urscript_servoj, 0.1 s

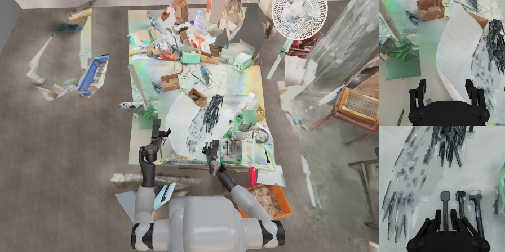R joints 16 10 -45 -67 54 10 -33, 516 -73 18, 74 8 -67, -8 -97 -21, 18. L joints -13 14 5 -103 -18 60 1, 565 216 257, 79 -13 -60, -15 -99 1, 72. Camera 54 48 1408, 42 0 -91, -2 -100 -1
servoj([0.2732, 0.1792, -0.7780, -1.1625, 0.9341, 0.1688, -0.5812]) # right
rq_move(192) # right
servoj([-0.2203, 0.2485, 0.0908, -1.8023, -0.3174, 1.0538, 0.0111]) # left
rq_move(0) # left

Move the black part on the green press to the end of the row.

servoj([0.2699, 0.1837, -0.7772, -1.1703, 0.9362, 0.1706, -0.5826]) # right
rq_move(187) # right
